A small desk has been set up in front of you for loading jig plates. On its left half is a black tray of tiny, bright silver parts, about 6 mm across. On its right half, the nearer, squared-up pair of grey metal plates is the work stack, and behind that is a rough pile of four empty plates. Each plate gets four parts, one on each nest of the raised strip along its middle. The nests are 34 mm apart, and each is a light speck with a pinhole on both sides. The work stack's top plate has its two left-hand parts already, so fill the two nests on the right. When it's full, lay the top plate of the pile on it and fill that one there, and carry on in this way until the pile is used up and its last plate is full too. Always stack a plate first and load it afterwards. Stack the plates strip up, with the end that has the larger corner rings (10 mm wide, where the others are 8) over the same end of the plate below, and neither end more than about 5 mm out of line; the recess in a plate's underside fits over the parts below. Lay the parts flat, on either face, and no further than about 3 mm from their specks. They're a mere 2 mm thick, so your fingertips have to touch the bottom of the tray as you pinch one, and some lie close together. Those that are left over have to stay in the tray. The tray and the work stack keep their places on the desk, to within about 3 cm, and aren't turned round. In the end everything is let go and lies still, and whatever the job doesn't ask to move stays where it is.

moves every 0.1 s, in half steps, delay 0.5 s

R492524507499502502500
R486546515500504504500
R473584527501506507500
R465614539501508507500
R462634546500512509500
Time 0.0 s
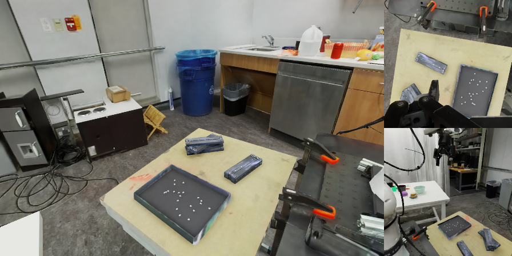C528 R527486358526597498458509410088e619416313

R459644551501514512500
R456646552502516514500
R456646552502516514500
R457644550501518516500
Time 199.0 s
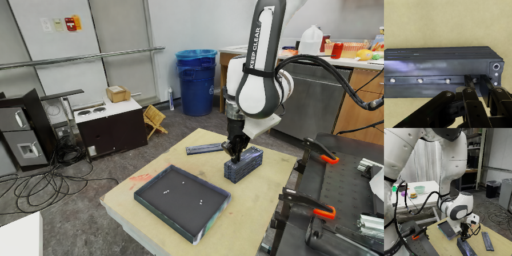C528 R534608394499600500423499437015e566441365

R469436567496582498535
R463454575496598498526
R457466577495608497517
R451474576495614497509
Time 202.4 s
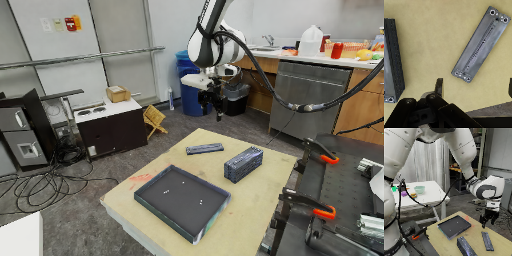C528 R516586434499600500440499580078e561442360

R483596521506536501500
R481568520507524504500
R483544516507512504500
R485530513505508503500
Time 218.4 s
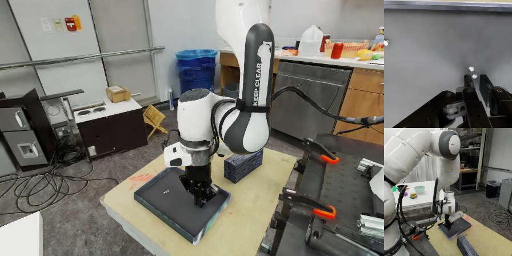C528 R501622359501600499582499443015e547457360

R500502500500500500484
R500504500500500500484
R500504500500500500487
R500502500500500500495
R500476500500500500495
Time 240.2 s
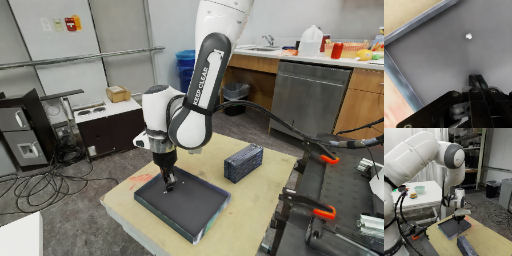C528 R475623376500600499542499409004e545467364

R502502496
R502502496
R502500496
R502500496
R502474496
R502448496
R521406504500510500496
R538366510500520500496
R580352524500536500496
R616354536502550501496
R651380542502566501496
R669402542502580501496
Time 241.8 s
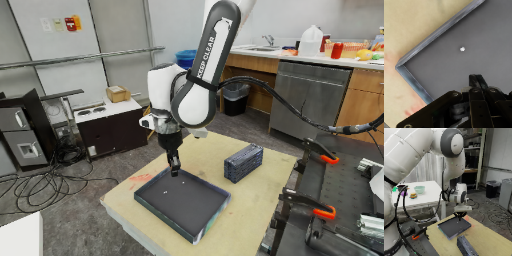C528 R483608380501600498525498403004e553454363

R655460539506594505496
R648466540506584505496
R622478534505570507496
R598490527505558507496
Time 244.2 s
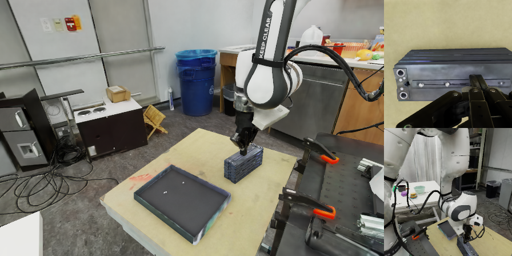C528 R541604398500600499423499436004e572438366

hold
R498500499500500500514
R498500499500500500512
R498500499500500500511
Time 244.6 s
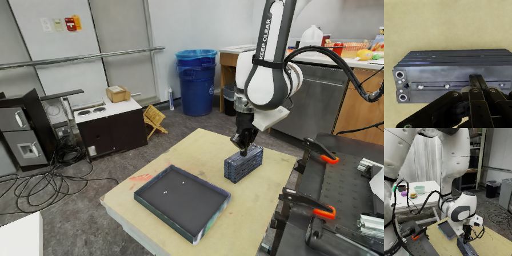C528 R542605398500600499423499436004e572438366

hold
hold
hold
hold
hold
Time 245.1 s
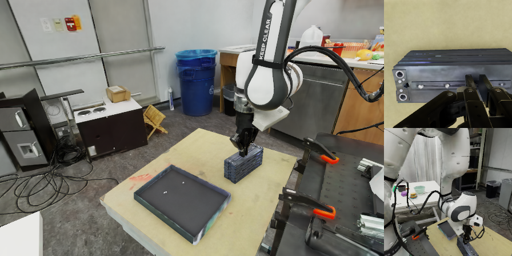C528 R542605398500600500423499437015e572438366

hold
hold
hold
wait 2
R502472501
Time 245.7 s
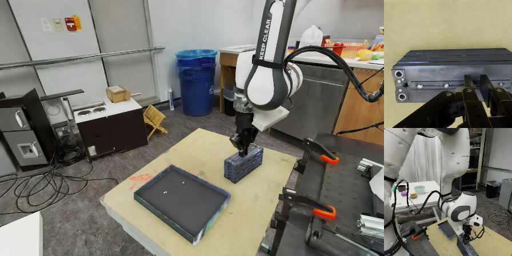C528 R541605398499600500423499437016e572438366

R500442500
R458428486500488500500
R420418467498478499500
R381432447498460499500
R359450439497448496500
R351472437497430496500
R351490439498418495500
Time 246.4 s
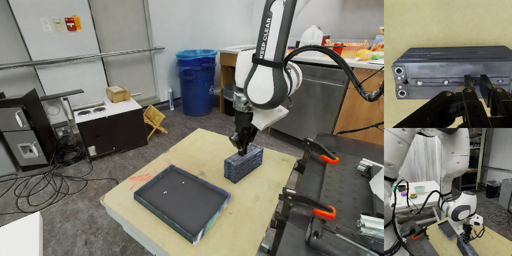C528 R540603398499600500423499436016e572437365

R352508447498402495500
R351524453498392495500
R352544456498390495500
R351558457497390496500
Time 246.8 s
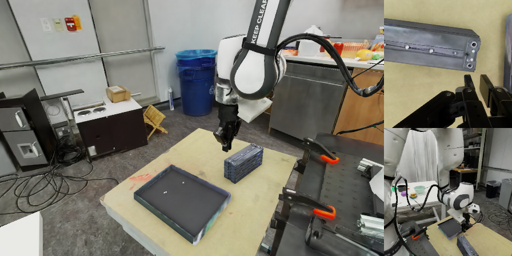C528 R523595392498600500436499423016e571434359

R363584461497400496500
R372604465497410496500
R404612477498424495500
R431612486498436495500
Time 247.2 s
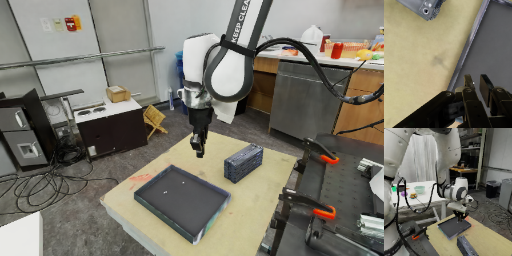C528 R500594383498600501478500402016e564438357

R458592495497454496500
R474572503497470496500
R483546507499482497500
R487530509500488500500
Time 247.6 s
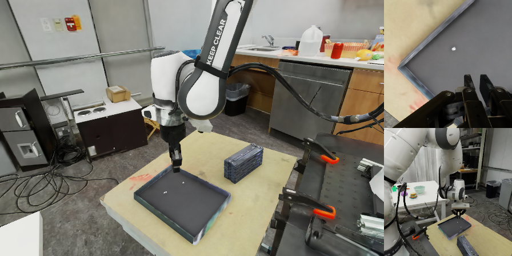C528 R481604376498600500526501403016e554450360

R489514508500490500500
R490504506500492500500
R489498504500492500500
R492496503500494500500
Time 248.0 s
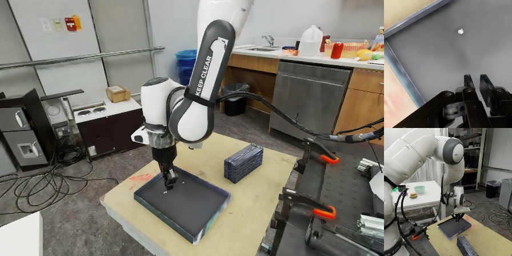C528 R476618373500600499545499411016e546463364

R493496501500494500500
R496498500500494500500
R496498500
hold
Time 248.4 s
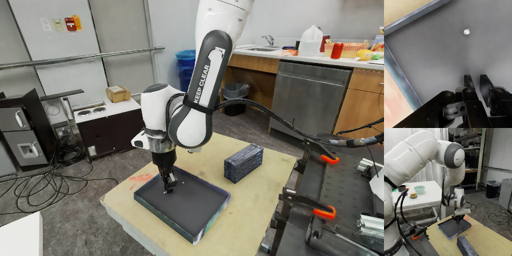C528 R475622374500600499547499412016e545467365

R498502499
R500504500
R500506500
R500508500
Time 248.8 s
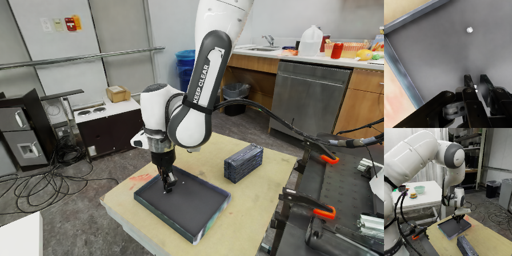C528 R474622374500600499548499412016e545467365

R500508500
R498508499
R497504501
hold
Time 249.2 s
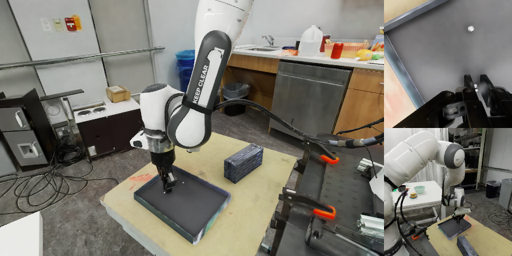C528 R474622374500600499549499413016e545467364

hold
hold
hold
hold
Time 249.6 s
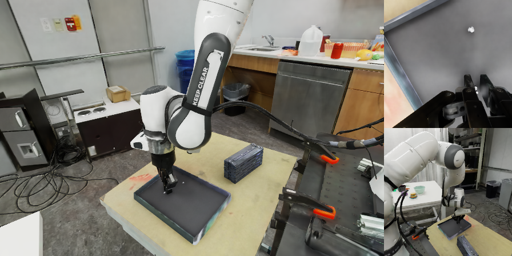C528 R474623374500600499549499413016e545468364

R501502498500500500484
R501504498500500500484
R501504498500500500487
R501504498
R502474496
R502446496
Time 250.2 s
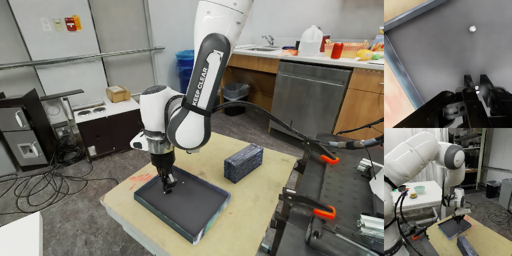C528 R474623375500600499549500413014e545468364

R517408502498512499496
R536372504498524499496
R579362512499540497496
R616366518497554496496
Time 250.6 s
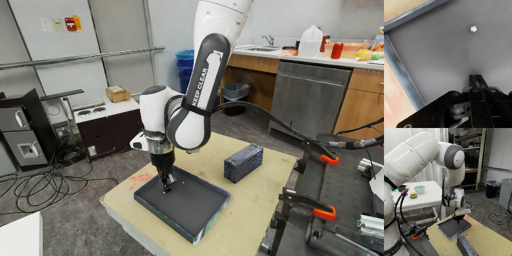C528 R474623375500600500550500413004e545467364

R651388519498572495496
R666410520497586496496
R673430521499600497496
R669444519500610500496
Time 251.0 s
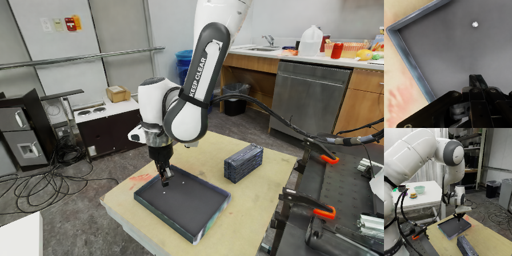C528 R473615376498600500545500411004e547462363

R667454518500612500496
R664460517502612501496
R661466518501602503496
R658470519501592503496
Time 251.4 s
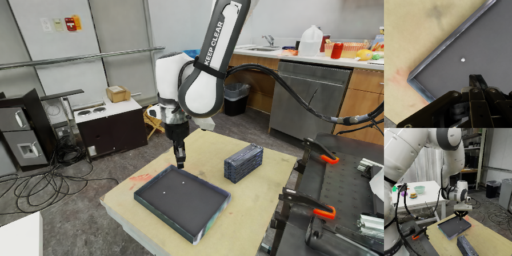C528 R489603382500600499513499401004e556448362

R640482514501578503496
R624492511501566503496
R585504500501546503496
R555514492499532502496
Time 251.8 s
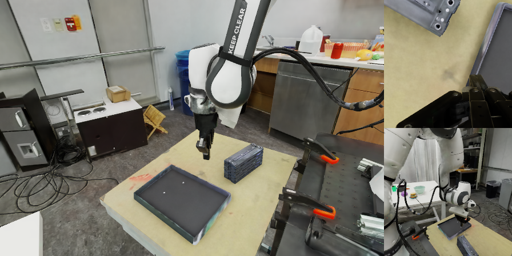C528 R511600388501600499461499408004e564439360

R528516485499520502496
R514520485499514502496
R509516487499510502496
R506512487499508502496
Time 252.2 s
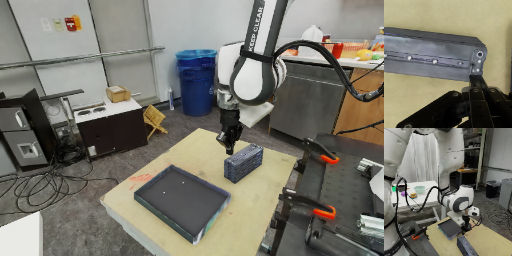C528 R530600393500600500430500428004e569436360

R504506491499508502496
R504502493501506503496
R501500494501506503496
R504500493499506502496
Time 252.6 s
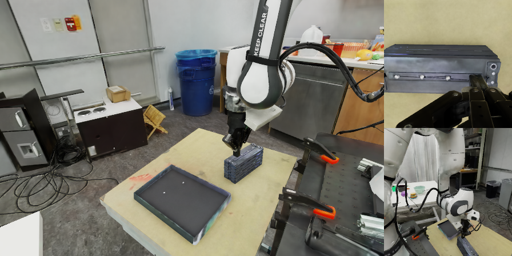C528 R534602393500600500425500434004e569437362

R504502491
R504502491
R504504493
R503504495
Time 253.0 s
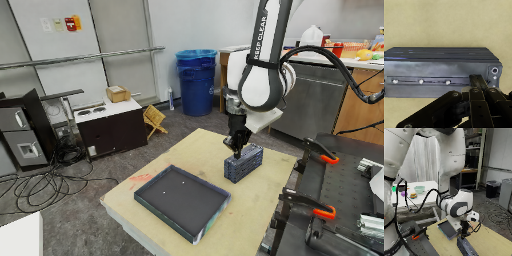C528 R535603393500600500425500434004e568438362

R500504496
R499504497
hold
hold
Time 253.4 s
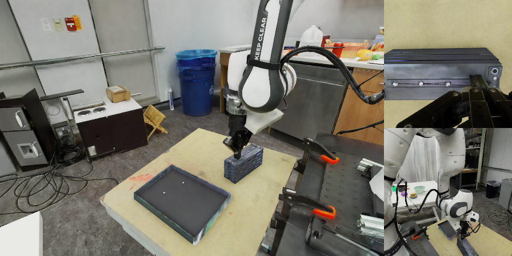C528 R535604393500600500423500436004e568438363

hold
hold
hold
hold
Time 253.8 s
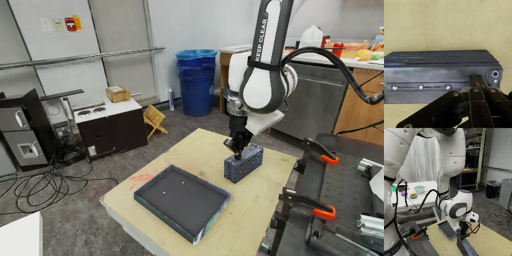C528 R535605392500600499423500437004e568438363

hold
hold
hold
R499498502
hold
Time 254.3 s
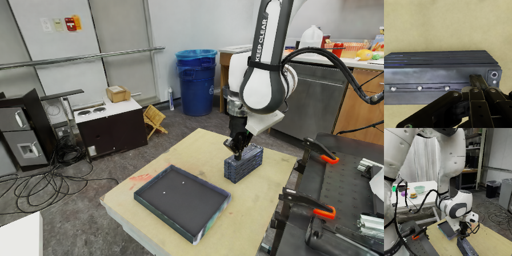C528 R535605392500600499423499437004e568438363

R499496502500500500514
R499496502500500500512
R499496502500500500512
R499496502
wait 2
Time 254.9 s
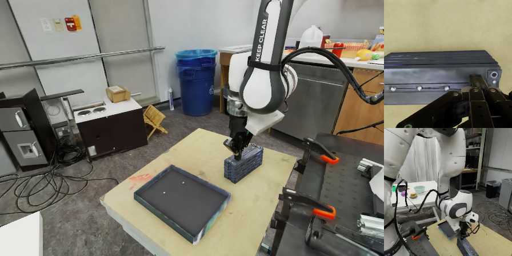C528 R535605392499600499423499437004e568438363

hold
hold
hold
hold
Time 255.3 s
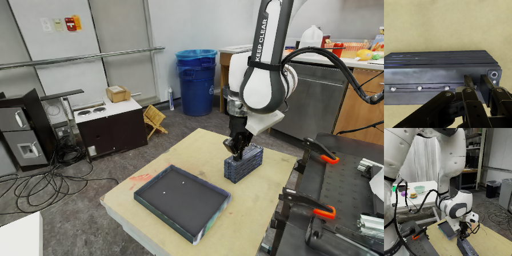C528 R535605392499600499423499437016e568438363

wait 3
R503470499
R503444499
R506404501501500498540
R511372501501500498540
R520370505501500498540
R526378511498498499540
R531412513498498499540
R532442516498498499540
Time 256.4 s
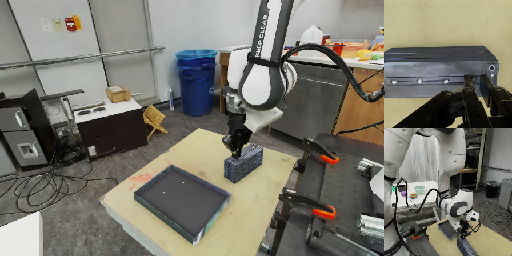C528 R534601393499600499423499437017e571436362

R526472511497498501536
R519490507496498500528
R512500499496498500519
R507502495496498500510
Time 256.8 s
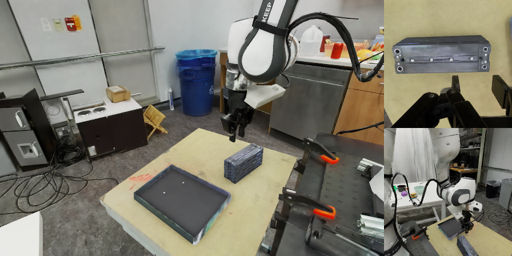C528 R535584396499600501422500437048e581426353

R502502492
R502502492
R502502492
R502502492
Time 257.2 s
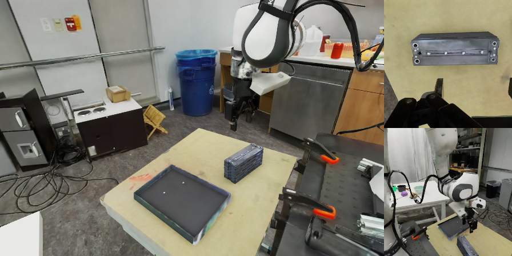C528 R538578400500600502422501437082e587422349

R499502493
R498500495
R498500495
R497500496
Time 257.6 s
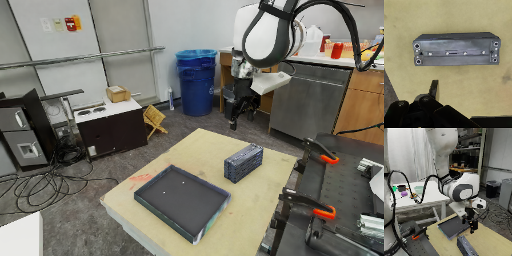C528 R539579400500600501422501437088e587422349

R497500496
hold
hold
hold
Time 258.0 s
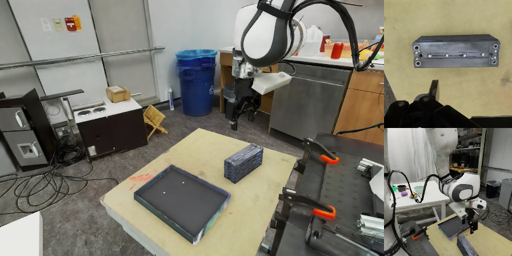C528 R539579400500600500423500437088e587422349

hold
hold
hold
R483490489
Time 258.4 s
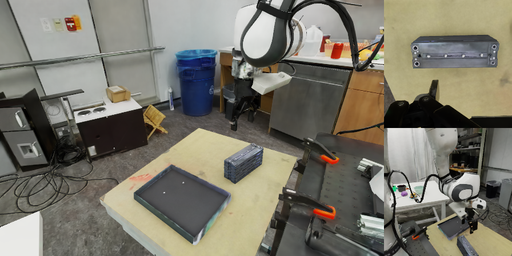C528 R539579399500600500423499436088e587422349

R463480475500498500500
R434464454
R409450437500498500500
R389438427500498500500
R382432423500496500500
R381432425500496500500
R382434428500496500500
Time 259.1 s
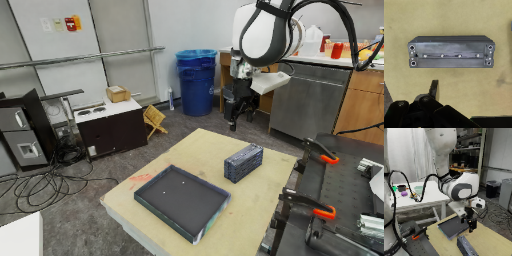C528 R537578397500600499424499435088e587422347

R388440433500496500500
R392444435500496500500
R410456448500496500500
R422464459501496498500
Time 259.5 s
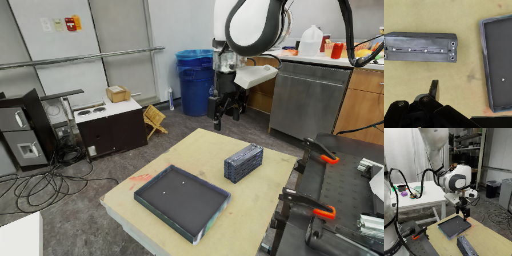C528 R521570386500600499427499432088e587420340

R442474473
R453482483501498498500
R464490491
R470494494501500498500
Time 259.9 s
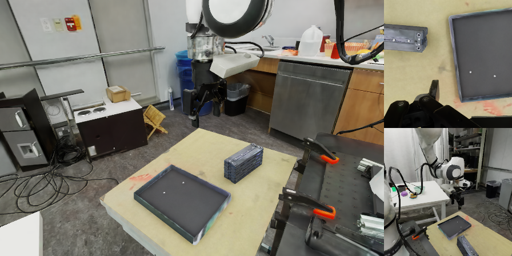C528 R505560374499600499430499428088e587419335

R478500500
R483504503
R486506506
R486508506
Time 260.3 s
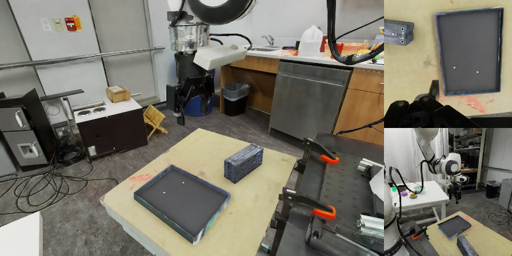C528 R498555368499600499433499426088e586419333

R486508506
R486508506
R488508505
R492508507
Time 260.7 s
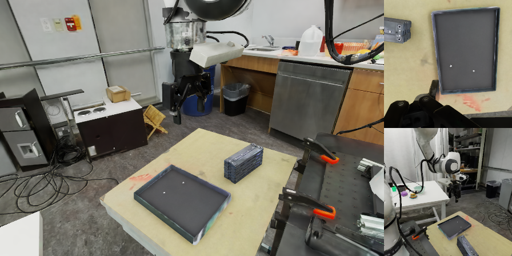C528 R496554367499600499434499425088e586419333

R496506507
R499504506
R501500503
R503498504
R504496502
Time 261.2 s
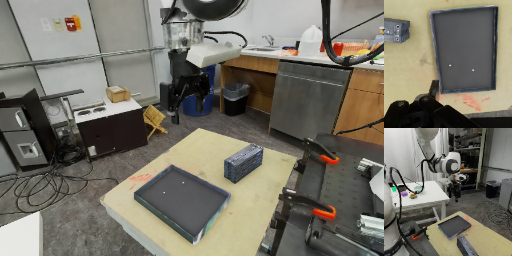C528 R495555367499600499433499426088e585419334

R504496502
R504496502
R504496500
R503496499
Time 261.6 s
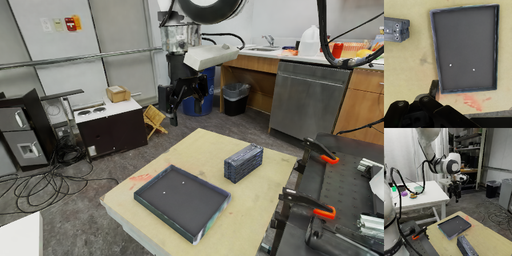C528 R494556367500600499433499426088e583420335

R503496499
R503496499
R503496499
R503498499
R503498499
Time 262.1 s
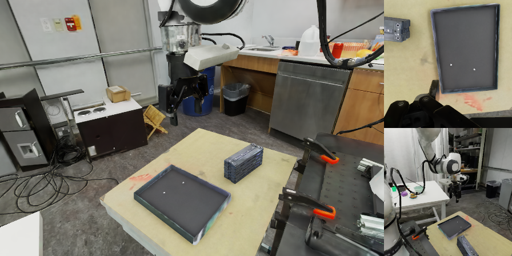C528 R494555368500600499433499426088e584420335

hold
hold
hold
hold
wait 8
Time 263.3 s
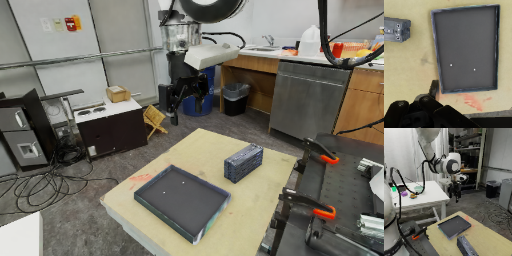C528 R494555368500600500433500426088e584420334

hold
hold
hold
hold
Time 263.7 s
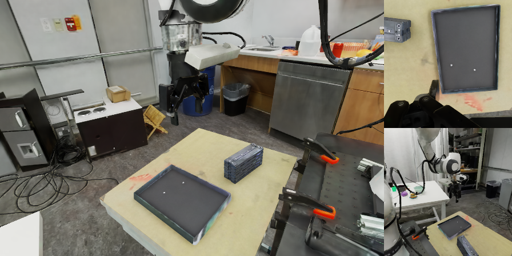C528 R494555368500600500433500426088e584420334

done
